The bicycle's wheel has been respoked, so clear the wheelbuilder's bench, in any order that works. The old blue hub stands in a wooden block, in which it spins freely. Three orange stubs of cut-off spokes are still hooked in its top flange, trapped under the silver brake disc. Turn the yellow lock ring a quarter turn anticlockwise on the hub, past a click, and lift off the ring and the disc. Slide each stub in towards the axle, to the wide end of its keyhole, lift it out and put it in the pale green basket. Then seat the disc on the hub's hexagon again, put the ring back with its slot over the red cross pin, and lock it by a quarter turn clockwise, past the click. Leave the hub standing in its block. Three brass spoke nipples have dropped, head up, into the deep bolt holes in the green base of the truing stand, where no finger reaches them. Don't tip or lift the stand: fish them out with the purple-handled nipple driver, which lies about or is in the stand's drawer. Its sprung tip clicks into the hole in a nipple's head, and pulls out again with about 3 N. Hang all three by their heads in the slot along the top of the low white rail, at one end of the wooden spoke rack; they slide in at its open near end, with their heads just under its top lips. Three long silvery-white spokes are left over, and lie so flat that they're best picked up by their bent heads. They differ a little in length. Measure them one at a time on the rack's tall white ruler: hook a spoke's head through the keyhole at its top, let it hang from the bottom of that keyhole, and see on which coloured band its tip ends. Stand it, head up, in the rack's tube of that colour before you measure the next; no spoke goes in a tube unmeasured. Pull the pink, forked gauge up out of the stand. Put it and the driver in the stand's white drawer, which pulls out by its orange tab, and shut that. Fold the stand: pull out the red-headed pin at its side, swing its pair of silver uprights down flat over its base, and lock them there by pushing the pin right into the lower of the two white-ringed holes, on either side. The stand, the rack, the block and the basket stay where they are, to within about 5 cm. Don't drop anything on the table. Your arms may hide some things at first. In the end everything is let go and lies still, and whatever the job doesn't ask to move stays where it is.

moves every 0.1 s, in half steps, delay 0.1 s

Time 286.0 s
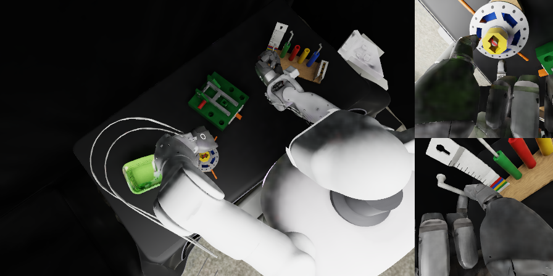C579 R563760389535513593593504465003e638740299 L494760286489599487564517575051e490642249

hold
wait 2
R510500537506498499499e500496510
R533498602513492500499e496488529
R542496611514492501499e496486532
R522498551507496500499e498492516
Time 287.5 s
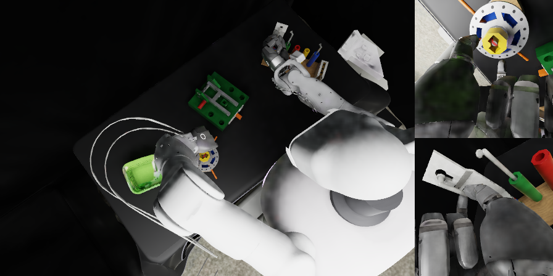C579 R569761406531505595595506469003e637738304 L494760286489599487564517575051e490642249

R502498507
R501498506
R500498503
R502498501
R504500501
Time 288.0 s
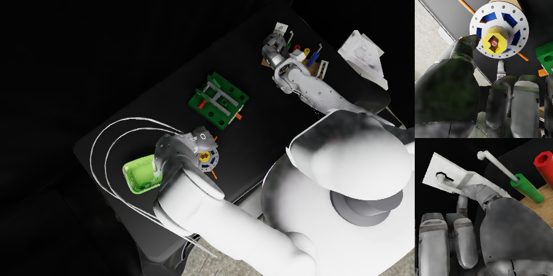C579 R569760407531505595595506469003e637738304 L494760286489599487564517575051e490642249

R502502501
R499504502
R499500502
R500498503
hold
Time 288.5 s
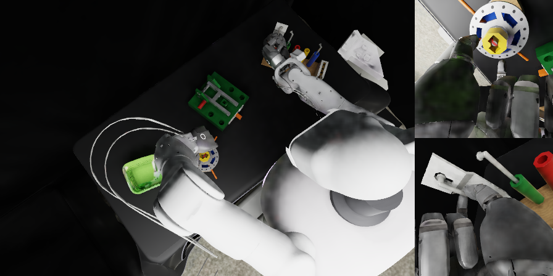C579 R569760408531505595595506469003e637737304 L494760286489599487564517575051e490642249

R503502502
R502500501
R498498503
R500498503
R503496500
R503500502
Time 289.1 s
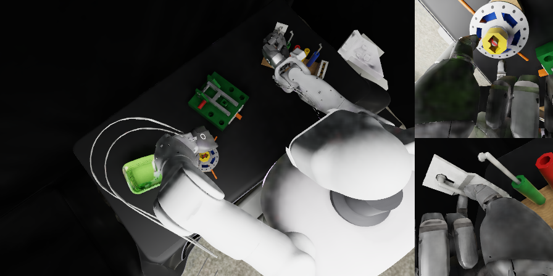C579 R569760408531505595595507469003e637737305 L494760286489599487564517575051e490642249

R502504507
R501500506
R502498504
R502500504
R502504504
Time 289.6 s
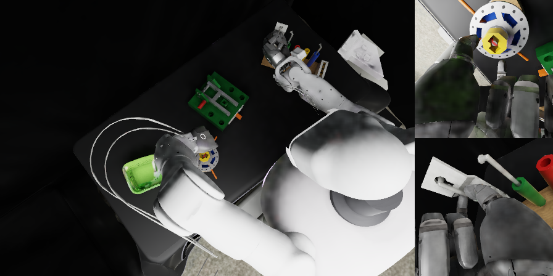C579 R570760409531505595595506469003e637737305 L494760286489599487564517575051e490642249

R500504503
R500506500
R500504500
R500504500
R500508500
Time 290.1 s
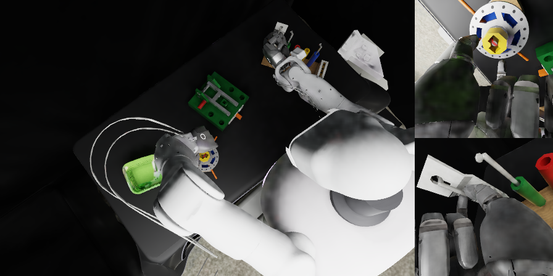C579 R570761410531505595595507469003e636737305 L494760286489599487564517575051e490642249

R500508500
R500506500
R500506500
R500504500
hold
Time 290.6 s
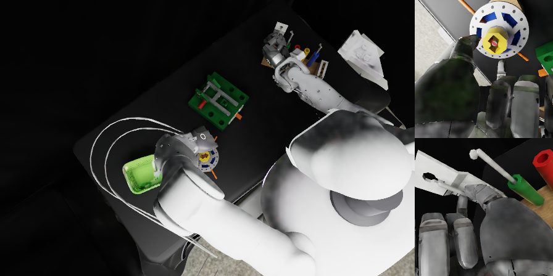C579 R570763410531505595595506469003e636737305 L494760286489599487564517575051e490642249

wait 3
R498500499500500500520
R498500499500500500520
R500500500500500500512
hold
hold
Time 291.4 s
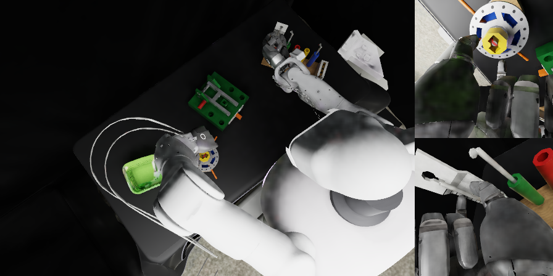C579 R570764410531505595595507469018e636737305 L494760286489599487564517575051e490642249

hold
hold
R500500497
R499498494
R499498494
R499500494
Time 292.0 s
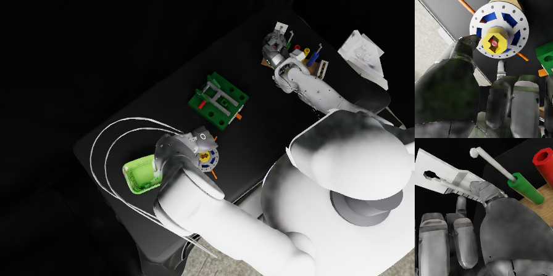C579 R570763409531505595595507469018e636737305 L494760286489599487564517575051e490642249

R498500493
R498498493
R499498492
R499500494
R499500494
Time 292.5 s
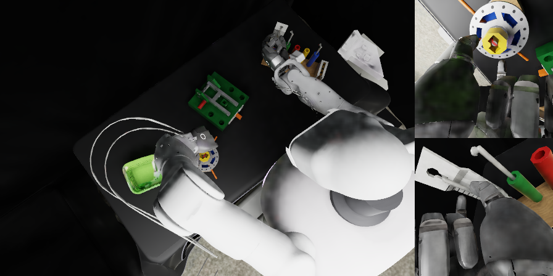C579 R569763407531505595595507469018e636738304 L494760286489599487564517575051e490642249

R499500494
R498500493
R498498493
R499500494
hold
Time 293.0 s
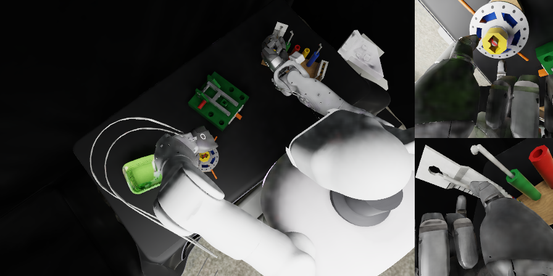C579 R569762406531505595595507469018e634738303 L494760286489599487564517575051e490642249

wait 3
R467500488e470508493
R404498465e417516478
R390492460e408512476
R441492478e453504490
R488498496
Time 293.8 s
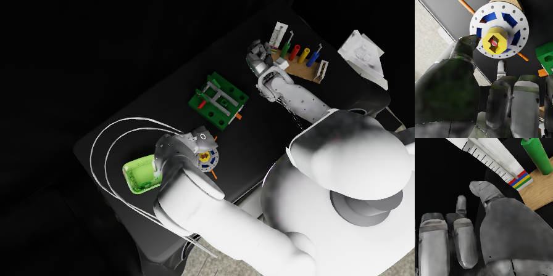C579 R553762400531505595595506469018e625740300 L494760286489599487564517575051e490642249

hold
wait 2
R536506515e525500504
R600512540e573494512
R609510542e581490516
R554502518e540494507
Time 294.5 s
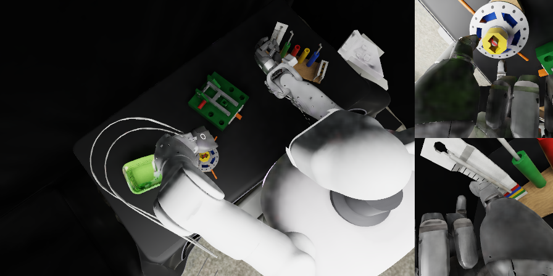C579 R565763405531506595595507469018e631740301 L494760286489599487564517575051e490642249

R509500502
hold
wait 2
R500502503
R502502504
R503500510
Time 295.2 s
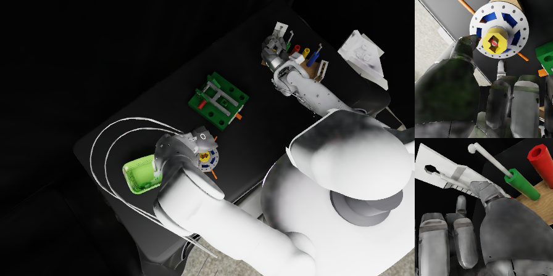C579 R569763406531505595595506469018e635739302 L494760286489599487564517575051e490642249

R506500515
R506500515
R505500514
R502498507499500502494
R502498501499500502494
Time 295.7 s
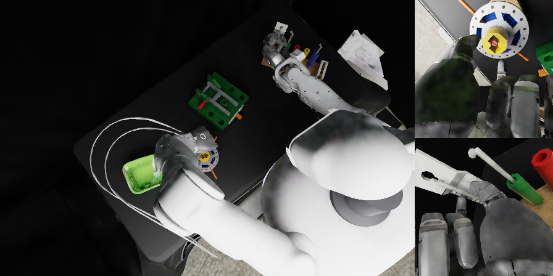C579 R570764409531505595595507469018e635738303 L494760286489599487564517575051e490642249

hold
hold
hold
hold
R500500500500500500486
R500500500500500500486
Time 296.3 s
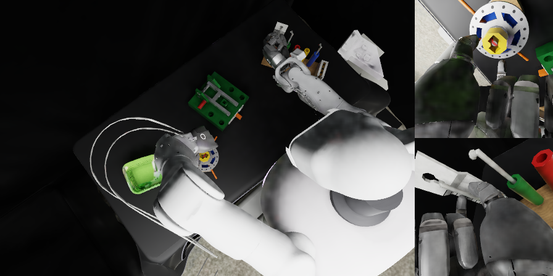C579 R570763409531506595595507469003e635738303 L494760286489599487564517575051e490642249

hold
hold
hold
R500494500
R500486500
R500486500
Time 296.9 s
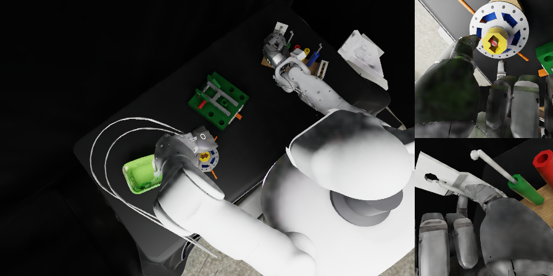C579 R570762409530506595595507469003e635738303 L494760286489599487564517575051e490642249

R500490497
R497494498
R496496499
R498494499
R502494497
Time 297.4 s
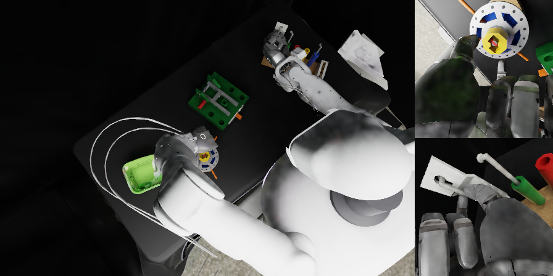C579 R569760409530506595595507469003e636738303 L494760286489599487564517575051e490642249

R505500496
R502502497
hold
R498502499
R497500498
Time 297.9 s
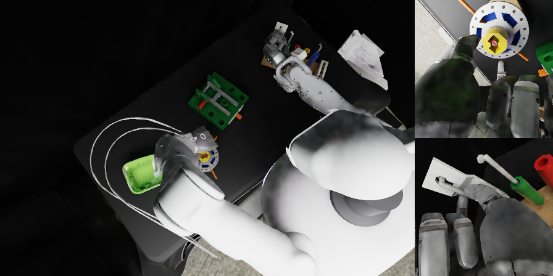C579 R570760408531506595595507469003e636738303 L494760286489599487564517575051e490642249

R496500495
R498500493
R498500493
R498500493
R498500493
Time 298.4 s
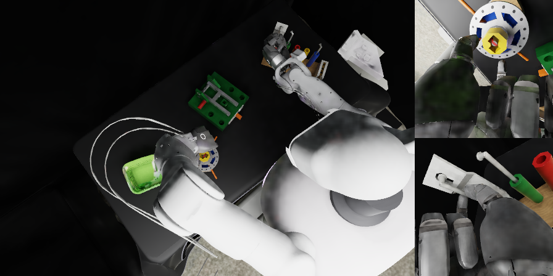C579 R569760407531506595595507469003e636739302 L494760286489599487564517575051e490642249

hold
hold
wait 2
R496494492
R492488481
R495494486
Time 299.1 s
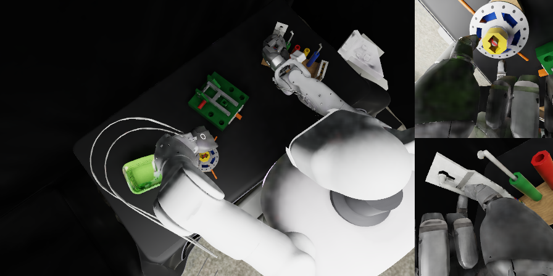C579 R568759404531506595595507469003e638739301 L494760286489599487564517575051e490642249

R497476480
R495452466501496498499
R511440448501482498499
R528432439501472498499
R532444444500472497499
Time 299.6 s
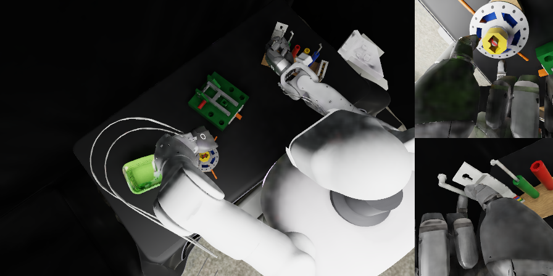C579 R569747395522505597597507478003e645738298 L494760286489599487564517575051e490642249

R526452449500476497499
R515476474500488497499
R505498494
hold
hold
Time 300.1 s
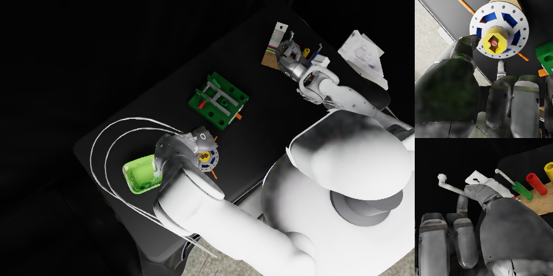C579 R573739387509505599599506491003e660734295 L494760286489599487564517575051e490642249

hold
R507506508500498500499e504496501
R526520529501490496499e518488503
R548530549502484494499e531480506
R565532556501482498499e538472509
R574528555499482502499e538470509
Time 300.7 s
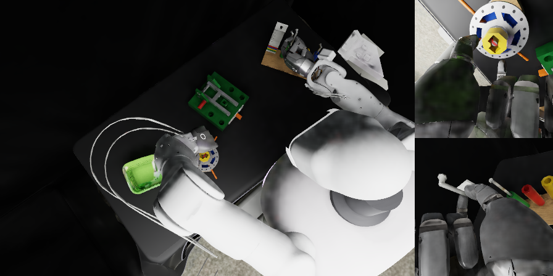C579 R583745396498504600600504501003e664730296 L494760286489599487564517575051e490642249

R568516543499484502499e532472507
R544506525499490502499e521482506
R516502509e508494503
hold
hold
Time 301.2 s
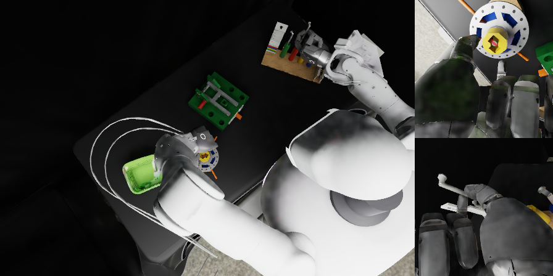C579 R593747403491505599599505509003e670726297 L494760286489599487564517575051e490642249

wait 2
R501504498
R503506500
R503508500
R500508500
R500508500
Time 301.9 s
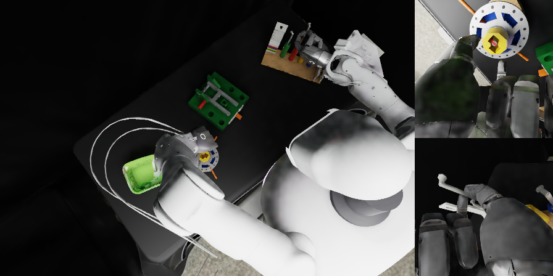C579 R593748402491505599599505509003e670726297 L494760286489599487564517575051e490642249

R500506500502500501499
hold
R500504500
R502506501
R502506501
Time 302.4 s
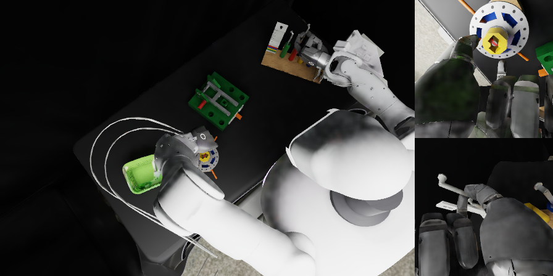C579 R593750402491505599599506509003e669727297 L494760286489599487564517575051e490642249

R500506500
R500506500
R500506500
R500506500
R500506500
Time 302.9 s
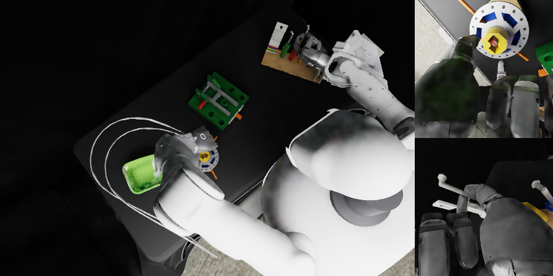C579 R593752402491505599599506509003e669727297 L494760286489599487564517575051e490642249

hold
hold
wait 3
R500504500
R500506500
R500514500
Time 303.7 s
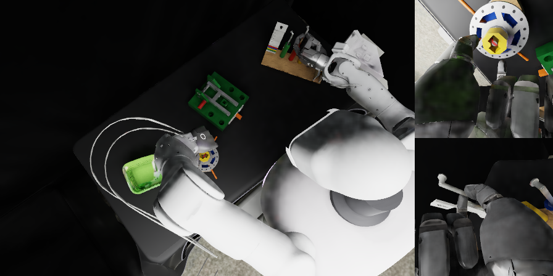C579 R593753402491504599599505509003e668727297 L494760286489599487564517575051e490642249

R500520500
R500522500
R500524500
R500524500
R500524500
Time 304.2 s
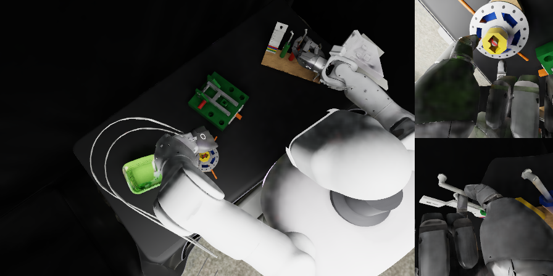C579 R593758402491504599599505509003e667728296 L494760286489599487564517575051e490642249

R500524500
R500524500
R500524500
R500524500
R500524500
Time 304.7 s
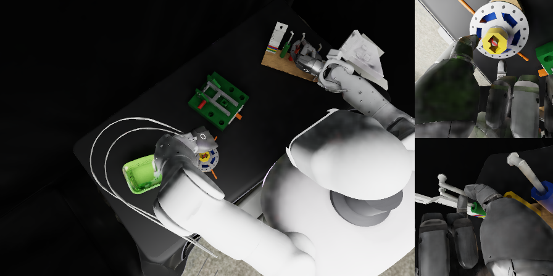C579 R593766402491504599599505509003e664730297 L494760286489599487564517575051e490642249

R500524500
R499522502
R499518502
R500508500500500500515
R500502500500500500515
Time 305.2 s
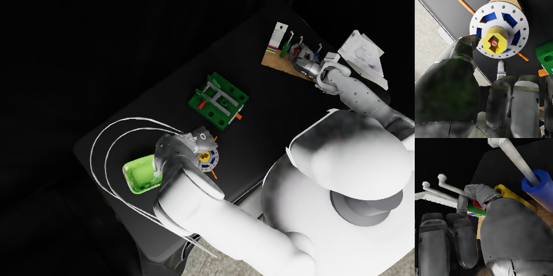C579 R593771402491505599599505509004e662731297 L494760286489599487564517575051e490642249

R500500500500500500509
hold
hold
hold
hold
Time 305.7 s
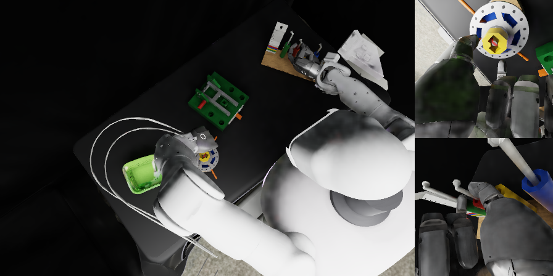C579 R593771402491504599599506509014e663731297 L494760286489599487564517575051e490642249

R500500497
R502500494
R501500488
R502500484
R503500480
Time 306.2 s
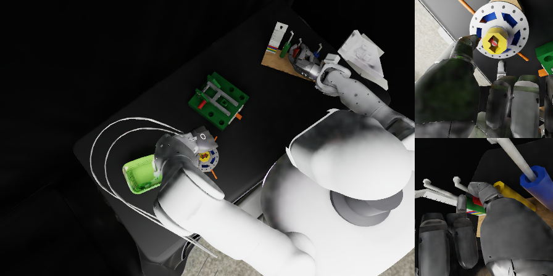C579 R593771400490504599599505509014e664731295 L494760286489599487564517575051e490642249

R502498477
R504482471
R505466464
R498466459500500500494
R491468458500500500494
